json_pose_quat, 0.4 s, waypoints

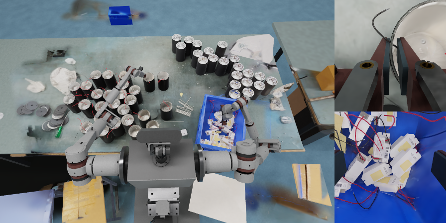R 393 -414 196, 27 -2 -96, 96 -2 27, 78. L 800 148 172, 46 -24 -85, -46 -89 0, 7. Camera -192 -24 1414, 47 -1 -88, -3 -100 -1
{"right": {"position": [0.393, -0.414, 0.196], "rotation": [0.100, 0.707, 0.695, 0.091], "gripper": 0.078}, "left": {"position": [0.800, 0.148, 0.172], "rotation": [0.065, 0.934, -0.231, 0.264], "gripper": 0.007}}

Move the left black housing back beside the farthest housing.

{"right": {"position": [0.391, -0.416, 0.194], "rotation": [0.100, 0.707, 0.694, 0.090]}, "left": {"position": [0.828, 0.150, 0.149], "rotation": [0.072, 0.931, -0.231, 0.273], "gripper": 0.000}}
